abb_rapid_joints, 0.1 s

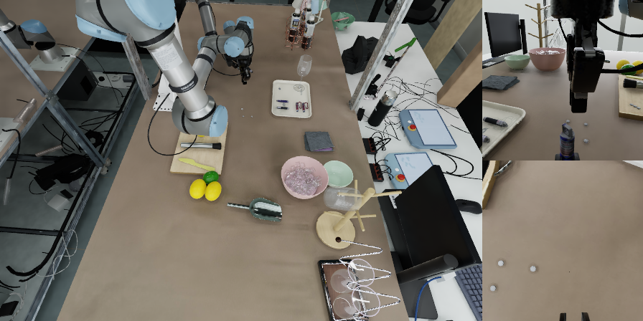R joints 24 -42 99 -105 106 -128, 365 -12 138, 0 2 -100, -34 94 1, 18. L joints -18 -108 -83 -193 -87 -12, 351 92 125, 31 -89 -34, -95 -33 0, 12. Camera 417 -1132 1011, -3 57 -82, 100 6 0
T_ROB_R: MoveAbsJ [24.4,-42.5,98.7,-105.4,106.1,-128.0], vmax, fine, tool0;
T_ROB_R: g_MoveTo 17.9;
T_ROB_L: MoveAbsJ [-18.2,-108.1,-82.6,-192.7,-86.7,-12.4], vmax, fine, tool0;
T_ROB_L: g_MoveTo 12.5;

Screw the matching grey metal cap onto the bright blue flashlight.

T_ROB_R: MoveAbsJ [24.7,-46.9,99.0,-101.3,105.9,-151.8], vmax, fine, tool0;
T_ROB_R: g_MoveTo 17.5;
T_ROB_L: g_MoveTo 0.3;
